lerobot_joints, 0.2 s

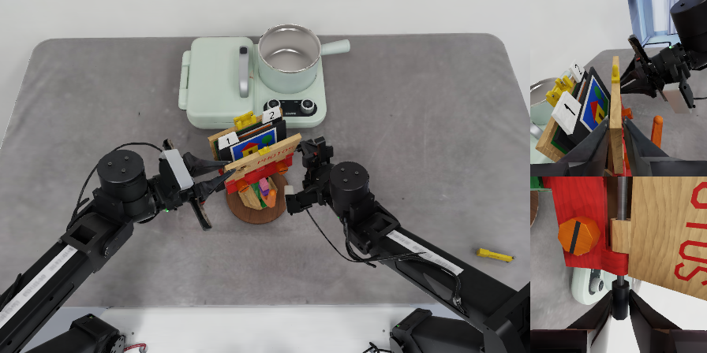R joints 32 76 38 20 8 -88, 373 -103 176, 87 35 -36, 33 15 93, 15. L joints -28 64 46 0 32 21, 285 52 260, 48 -83 -27, -87 -44 -19, 10. Camera -12 -12 873, 42 -1 -91, -1 -100 0
{"right_j1.pos": 32.0, "right_j2.pos": 76.2, "right_j3.pos": 38.1, "right_j4.pos": 20.0, "right_j5.pos": 8.0, "right_j6.pos": -88.0, "right_grip.pos": 16, "left_j1.pos": -28.1, "left_j2.pos": 64.2, "left_j3.pos": 46.4, "left_j4.pos": 0.3, "left_j5.pos": 31.9, "left_j6.pos": 21.4, "left_grip.pos": 11}

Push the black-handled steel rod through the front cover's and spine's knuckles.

{"right_j1.pos": 32.3, "right_j2.pos": 76.5, "right_j3.pos": 38.3, "right_j4.pos": 20.3, "right_j5.pos": 4.8, "right_j6.pos": -88.0, "right_grip.pos": 13, "left_j1.pos": -28.2, "left_j2.pos": 64.2, "left_j3.pos": 46.4, "left_j4.pos": 0.3, "left_j5.pos": 31.9, "left_j6.pos": 21.4, "left_grip.pos": 7}
